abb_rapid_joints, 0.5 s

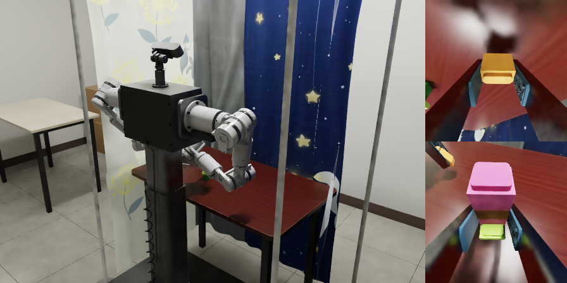R joints -73 106 14 -90 -33 78 57, 355 66 68, 77 29 -57, 35 -94 0, 31. L joints 48 101 67 79 5 -109 74, 471 246 47, 17 -29 -94, 86 50 0, 31. Camera -1032 -1150 895, 72 61 -34, 64 -76 0
T_ROB_R: MoveAbsJ [-73.0,106.4,14.3,-89.5,-33.0,78.1,56.5], vmax, fine, tool0;
T_ROB_R: g_MoveTo 31.1;
T_ROB_L: MoveAbsJ [48.4,101.0,66.6,78.7,4.7,-109.0,74.3], vmax, fine, tool0;
T_ROB_L: g_MoveTo 30.9;

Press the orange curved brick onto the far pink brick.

T_ROB_R: g_MoveTo 0.0;
T_ROB_L: MoveAbsJ [47.8,106.2,75.5,84.6,3.8,-115.9,67.5], vmax, fine, tool0;
T_ROB_L: g_MoveTo 0.0;
